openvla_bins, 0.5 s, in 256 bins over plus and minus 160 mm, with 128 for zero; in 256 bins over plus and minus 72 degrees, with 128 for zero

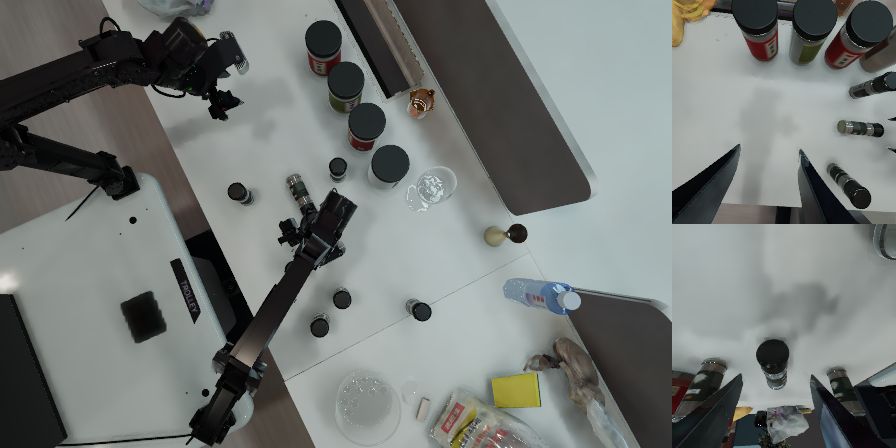R -63 -25 891, -21 -26 94, -89 45 -7, 60. L -218 -284 781, 44 -14 89, 45 89 -8, 59. Camera 948, 0 -9 -100

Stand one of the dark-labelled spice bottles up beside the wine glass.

123 119 155 128 129 130 178 128 128 128 128 128 128 178
